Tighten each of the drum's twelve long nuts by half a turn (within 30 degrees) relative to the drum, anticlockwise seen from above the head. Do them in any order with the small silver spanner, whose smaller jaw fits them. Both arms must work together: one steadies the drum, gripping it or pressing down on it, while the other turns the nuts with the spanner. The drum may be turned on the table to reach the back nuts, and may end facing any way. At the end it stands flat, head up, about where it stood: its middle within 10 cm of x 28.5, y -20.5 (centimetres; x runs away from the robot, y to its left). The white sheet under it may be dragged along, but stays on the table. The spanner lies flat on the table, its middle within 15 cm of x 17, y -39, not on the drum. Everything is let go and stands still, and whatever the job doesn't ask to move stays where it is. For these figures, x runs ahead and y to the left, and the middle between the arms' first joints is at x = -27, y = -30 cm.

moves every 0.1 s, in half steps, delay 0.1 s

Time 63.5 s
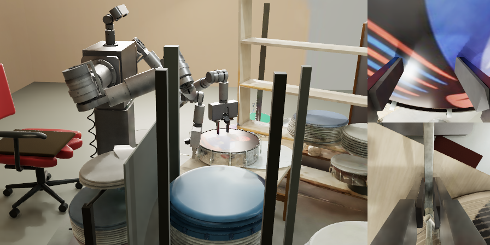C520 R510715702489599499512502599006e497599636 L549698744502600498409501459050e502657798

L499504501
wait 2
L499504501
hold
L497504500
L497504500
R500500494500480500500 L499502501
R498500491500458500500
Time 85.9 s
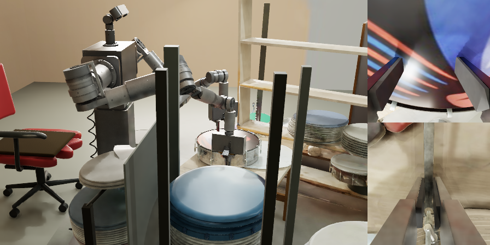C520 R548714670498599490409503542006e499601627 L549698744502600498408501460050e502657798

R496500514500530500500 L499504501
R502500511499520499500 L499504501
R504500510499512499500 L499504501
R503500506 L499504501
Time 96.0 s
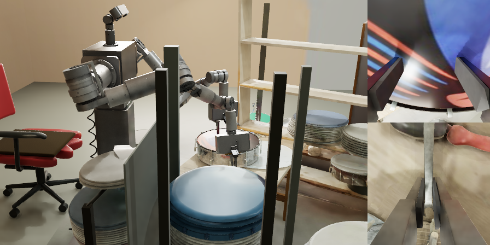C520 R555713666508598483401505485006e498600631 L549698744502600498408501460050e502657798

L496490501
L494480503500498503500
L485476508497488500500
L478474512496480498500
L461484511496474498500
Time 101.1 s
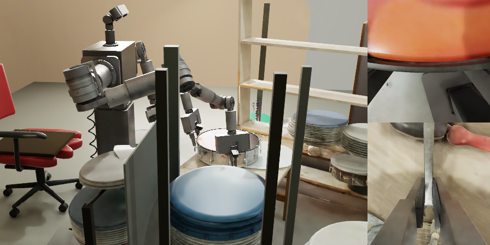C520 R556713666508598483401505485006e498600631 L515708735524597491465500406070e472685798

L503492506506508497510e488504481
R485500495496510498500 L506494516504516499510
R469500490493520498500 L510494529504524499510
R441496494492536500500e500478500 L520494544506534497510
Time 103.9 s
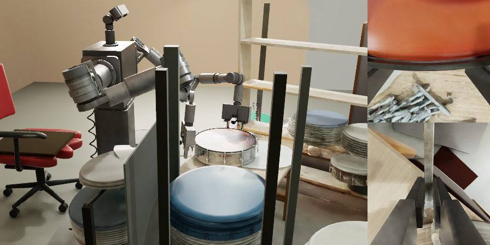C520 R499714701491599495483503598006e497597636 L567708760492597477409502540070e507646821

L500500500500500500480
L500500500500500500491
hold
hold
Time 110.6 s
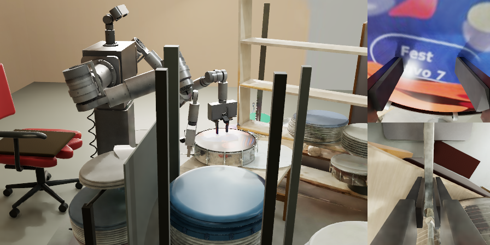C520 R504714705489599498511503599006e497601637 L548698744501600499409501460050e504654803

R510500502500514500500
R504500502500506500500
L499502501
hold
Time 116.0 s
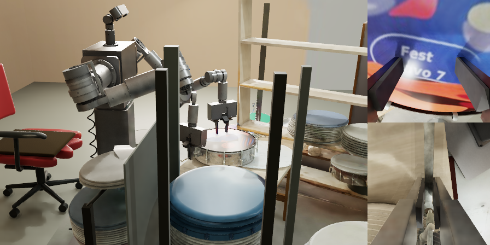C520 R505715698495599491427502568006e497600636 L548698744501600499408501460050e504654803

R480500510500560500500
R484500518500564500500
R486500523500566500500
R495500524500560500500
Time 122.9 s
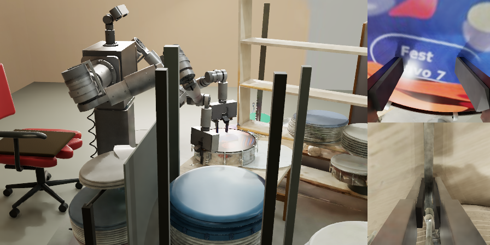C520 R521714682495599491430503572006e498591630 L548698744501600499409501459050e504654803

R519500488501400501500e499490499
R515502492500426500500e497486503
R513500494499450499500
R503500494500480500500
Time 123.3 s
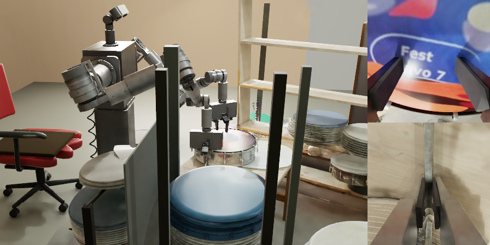C520 R524714680501599490401503514006e498591628 L548698744501600499409501459050e504654803

R498500491500506500500
R495500488500522500500
R488500484500534500500
R479500489500548500500
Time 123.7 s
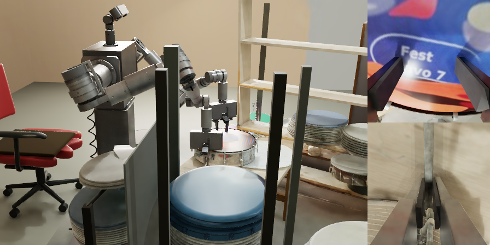C520 R524714679501600490402503521006e498590627 L548698744501600499409501459050e504654803

R475500499499560501500
R476500506499564501500e495486515
R477500513500566500500 L499504501
R485498516500562500500 L499504501
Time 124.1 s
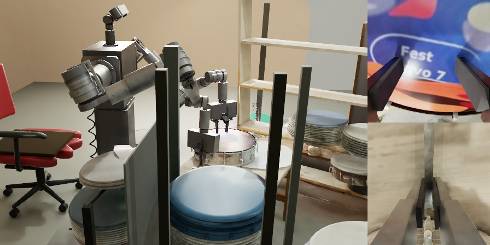C520 R518715679495599491423502564006e498588628 L548698744501600499409501459050e504654803

R493500519500554500500
R499500517499542499500
R502500514500532500500
R504500513500528500500e503514497
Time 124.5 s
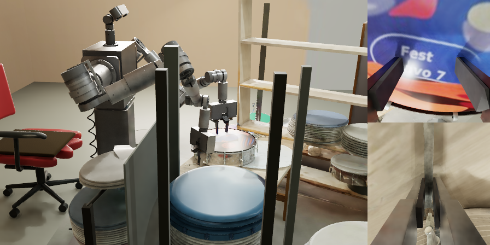C520 R517715682492599493450503587006e497587631 L548698744501600499409501459050e504654803

R505500512500528500500e503516497
R504502510501522501500 L499502501
R508502506500514500500 L499502501
R504500504500506500500 L499504501
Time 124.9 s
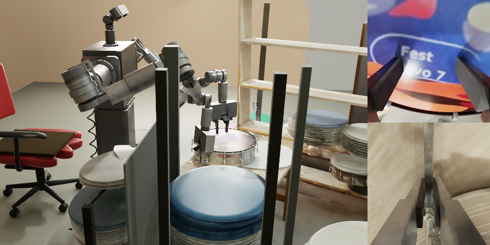C520 R519714685491599495469502595006e497589631 L548698744501600499409501459050e504654803

L499504501
hold
L499504501
L499504501
L499504501
L497504503
L497502503
R500502494500478500500
R500502492500456500500 L499504501
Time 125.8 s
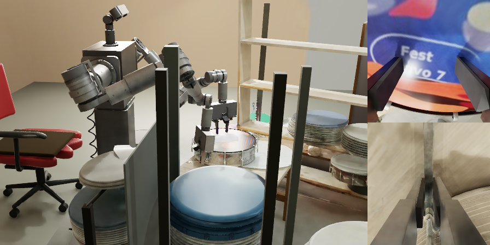C520 R519714685491599494467503595006e497590632 L548698744501600499409501459050e504654803

R506500486500428500500 L499504501
R512500481500402500500 L499504501
R518500484500396500500 L499504501
R521500487500396500500 L499504501
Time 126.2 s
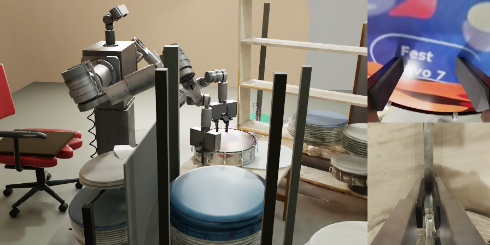C520 R521714682496599491424503565006e498591630 L548698744501600499409501459050e504654803

R515500492499424501500
R511500498500448500500e500494503 L499504501
R504500496500478500500e497488503
R501500489500506500500
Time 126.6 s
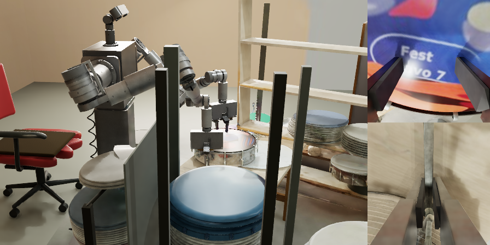C520 R525714680502599490400503509006e498591628 L548698744501600499409501459050e504654803

R495500488500524500500 L499502501
R489500485500536500500
R479500492500548500500 L499504501
R473500497500560500500 L499504501
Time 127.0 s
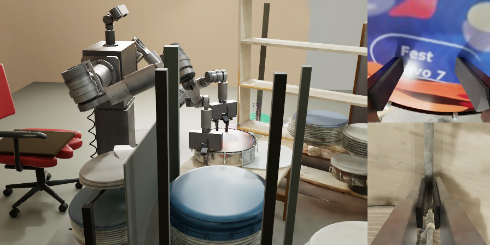C520 R523714678500599490405503530006e498590628 L548698744501600499409501459050e504654803

R476500506500564500500 L499502501
R477500513500566500500 L499502501
R486500518500560500500 L499504501
R493498519500552500500 L499504501
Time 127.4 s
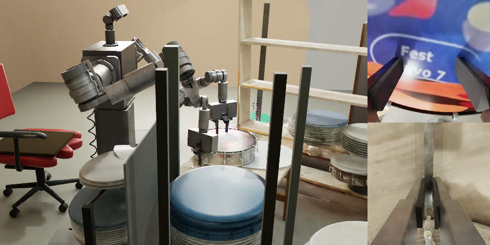C520 R517715680494599491431502573006e498588629 L548698744501600499409501459050e504654803

R499500517500542500500 L499504501
R502500514500532500500 L499504501
R504500513500530500500 L499502501
R506500513500528500500e503516500 L497502503
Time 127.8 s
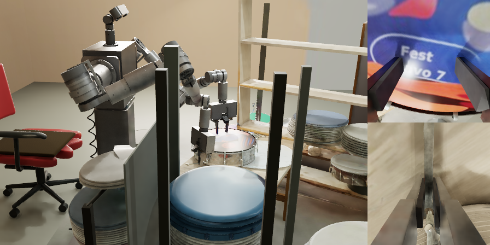C520 R517714683492599494457502590006e497588631 L548698744501600499409501459050e504654803

R508500509500520500500e504518496 L499504501
R507502507500514500500 L499504501
R504502504500506500500 L499504501
L499504501
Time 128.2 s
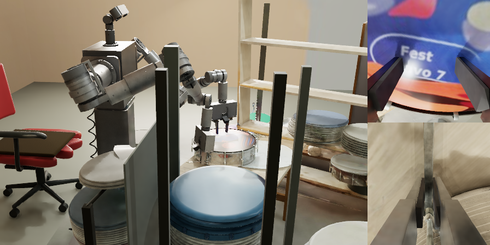C520 R519714685492600495470503595006e497589631 L548698744501600499409501460050e504654803

hold
L499504501
hold
L499504501
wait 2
R500500503 L499502501
R501498504
R501498499500480500500 L499504501
R503500492500458500500 L499504501
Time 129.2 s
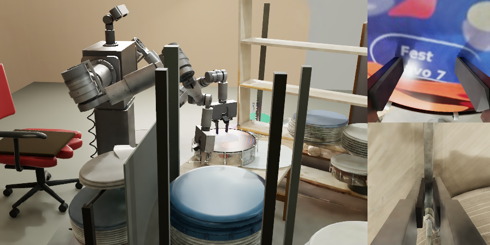C520 R519714685492599494467503594006e497590632 L548698744501600499409501460050e504654803

R508500485500426500500
R512500481500400500500
R516502485500398503500 L499502501
R520500490500398503500
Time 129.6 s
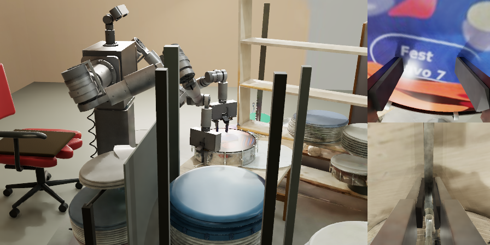C520 R522714681497599490417503556006e498591630 L548698744501600499409501460050e504654803

R517500495500424500500 L499504501
R510502496500450500500e499490501 L499504501
R503500492500482500500e499484501 L499502501
R499498484500510500500 L499502501
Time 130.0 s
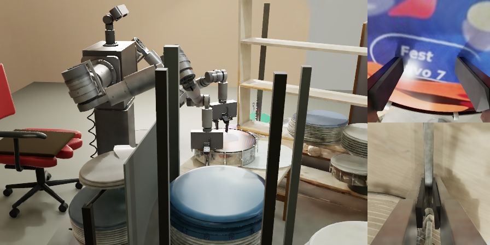C520 R525714680502599490400503509006e498591628 L548698744501600499409501460050e504654803

R497498479497516500500 L499504501
R498500474494518500500 L499504501
R507500475492514500500 L499504501
R517496474490510498500 L499504501
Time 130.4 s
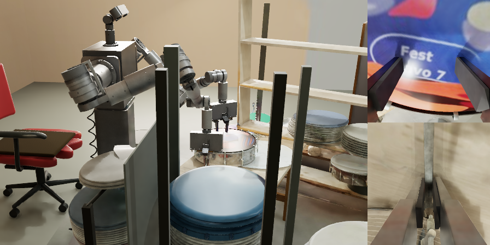C520 R524714676500599487402503519006e498590628 L548698744501600499409501460050e504654803

R528498477494508500500 L499504501
R539500478497508500500
R548500481501510499500
R545504484506510500500 L499504501
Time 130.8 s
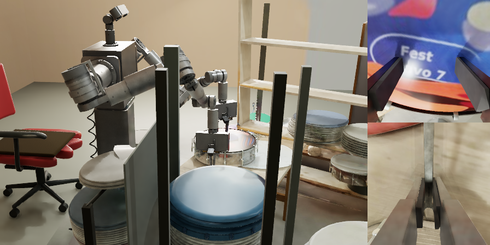C520 R532713671501599483403505526006e498592628 L548698744501600499409501460050e504654803

R543504491508510500500 L497502503
R540504496510510499500 L497502503
R527504500506506500500 L499504501
R517502501503504500500 L499504501
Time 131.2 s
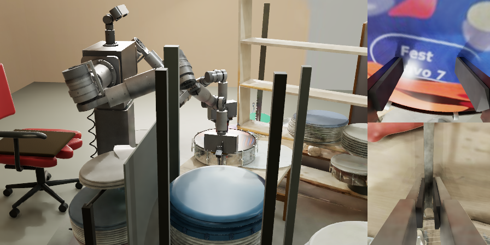C520 R541714669500599489405503532006e499596624 L548698744501600499409501460050e504654803

R508502503
L499504501
L499504501
L499504501
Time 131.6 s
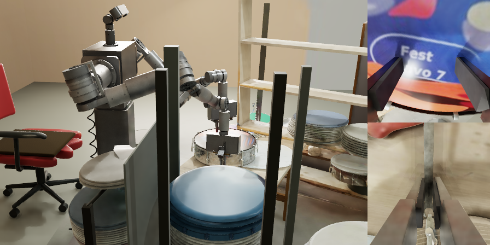C520 R543714669500599490406503533006e499597624 L548698744501600499409501460050e504654803

L499504501
hold
L499504501
L499504501
L499504501
L499504501
R498500507500508500500 L497502503
R498500513500518500500
R496500514500526500500
R496500514500530500500
R498500513500530500500
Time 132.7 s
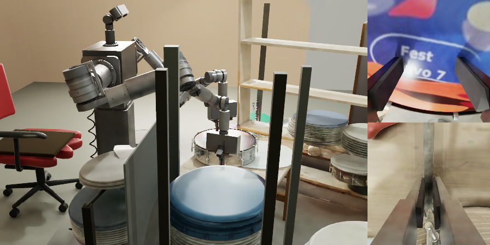C520 R542714671498599490411503545006e499598626 L548698744501600499409501460050e504654803

R499500514500528500500 L499504501
R501500513500520500500 L499504501
R502502511500512500500 L499504501
R503500506 L499504501
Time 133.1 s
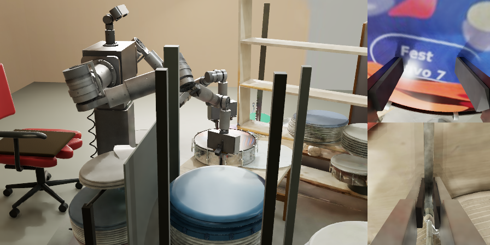C520 R542714674496599490422503563006e499599629 L548698744501600499409501460050e504654803

L499504501
hold
L499504501
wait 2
L499502501
hold
R503500497500480500500 L499504501
R505500493500460500500 L499504501
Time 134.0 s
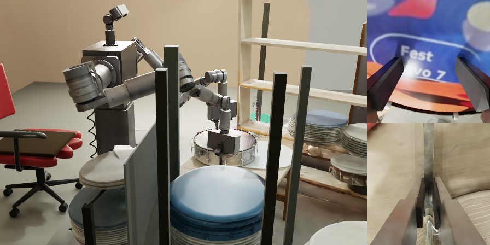C520 R542714674496599490421503561006e499600629 L548698744501600499409501459050e504654803

R512500492500430500500 L499502501
R522500491500404500500
R523500496500400500500 L499504501
R524500500501400501500 L499504501
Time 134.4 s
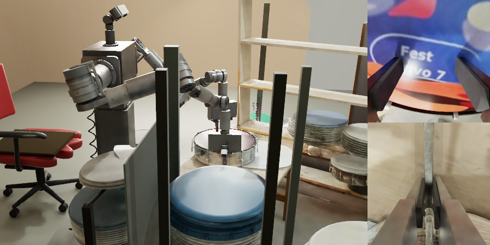C520 R546714673503599489400503505006e499600627 L548698744501600499409501459050e504654803

R518500502501424501500
R511502503500452500500e500492500 L499504501
R506500497500482500500e498490504 L499504501
R505498490499506499500
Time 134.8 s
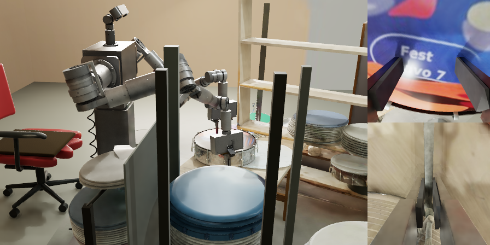C520 R549714673507599492410503457006e499600625 L548698744501600499409501460050e504654803

R501500486500522500500
R497500481500534500500
R490500482500548500500
R480500483499560501500
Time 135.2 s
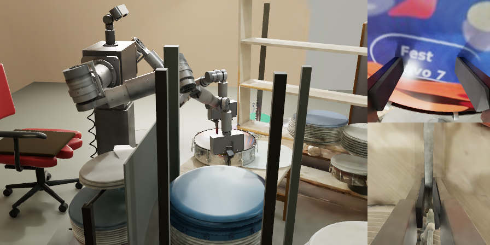C520 R548715671505600492403503477006e499599625 L548698744501600499409501460050e504654803

R475500490499566501500
R475498499500566500500 L499502501
R478498506499558499500
R484498512499554499500 L499504501
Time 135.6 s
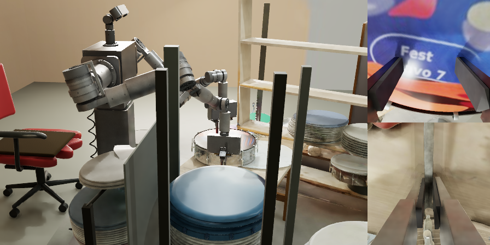C520 R543715670499599490404502527006e499597626 L548698744501600499409501460050e504654803

R491500514500542500500 L499504501
R495500512500532500500
R498500513500530500500 L497504503
R499500514500528500500 L497504503
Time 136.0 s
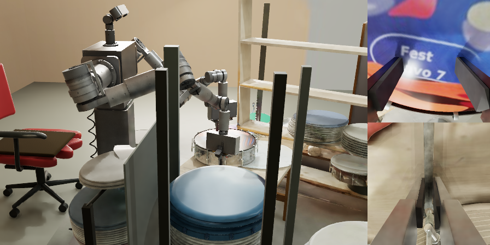C520 R541714672497599490417503556006e499597629 L548698744501600499409501460050e504654803

R501500513500520500500
R504500510500512500500
R503500506
hold
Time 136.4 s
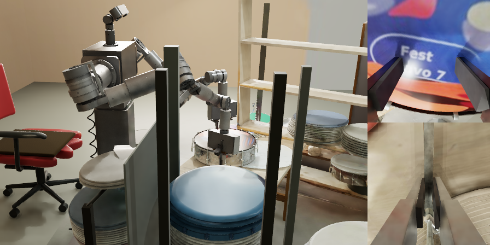C520 R542714674495599491426503567006e498598631 L548698744501600499409501459050e504654803

hold
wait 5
R502502496500478500500
R505502493500456500500
R513500491499426501500
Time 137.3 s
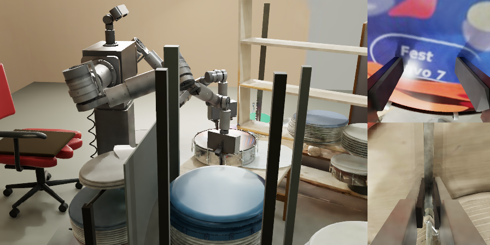C520 R542714674497599490418503558006e498598631 L548698744501600499409501459050e504654803

R522500488500402500500
R523500496501398501500
R524498500500396500500
R518500502500424500500
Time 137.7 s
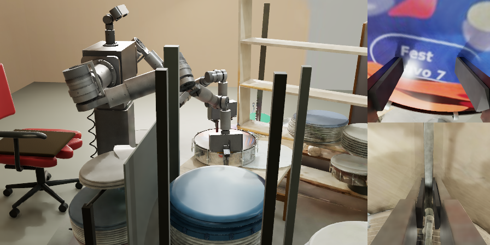C520 R547714673505599490401503486006e499599628 L548698744501600499409501459050e504654803

R510502502500450500500
R506502497500480500500
R503500492499506501500
R501500486500522500500
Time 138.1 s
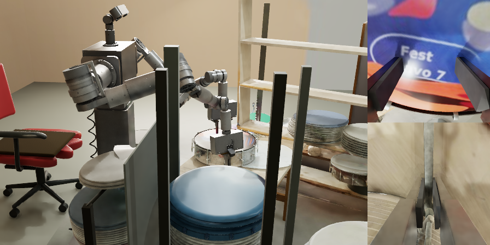C520 R549714673507599492410503457006e499599626 L548698744501600499409501459050e504654803

R497500481500536500500
R490498480500550500500
R480500483500560500500
R475500490499564501500
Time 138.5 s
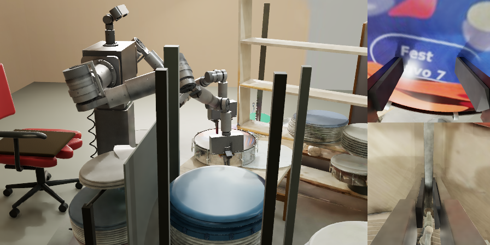C520 R547715670504599491401503489006e499599625 L548698744501600499409501459050e504654803

R475498499500566500500
R478500506500558500500e496486517
R482500510499552501500e496492520
R492498512499542499500
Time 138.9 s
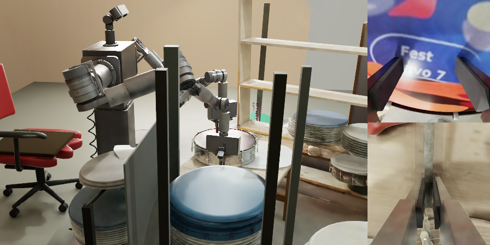C520 R542715670498599490407502537006e499596627 L548698744501600499409501459050e504654803

R495500512499532499500
R497500511499530501500
R499500514500528500500
R502500511500520500500
